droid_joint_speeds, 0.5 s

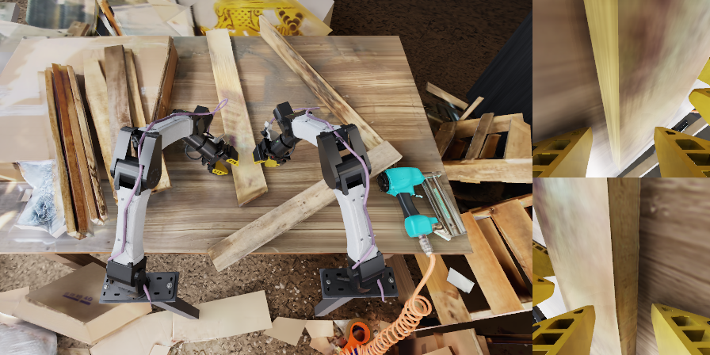R joints 22 134 99 -44 -37 14, 405 -41 25, -9 61 -79, 16 -77 -62, 44. L joints -18 136 102 -57 43 -23, 387 66 28, -22 -64 -73, 17 -77 62, 48. Camera -162 -50 903, 50 0 -87, -2 -100 -1

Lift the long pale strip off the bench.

[0.05, 0.00, 0.03, 0.01, 0.01, 0.06, 0.54, -0.04, 0.03, 0.09, -0.02, 0.00, -0.06, 0.50]
